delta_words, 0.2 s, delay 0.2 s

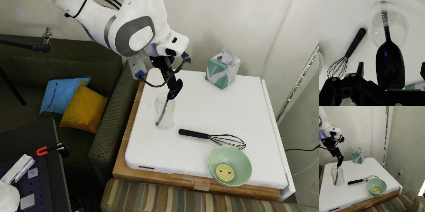R 39 510 555, 24 97 7, -27 0 96, 87. Camera 739, 0 74 67, 100 0 0

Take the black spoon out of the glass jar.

R right 16 down 33 away 8 cw 1 open 1
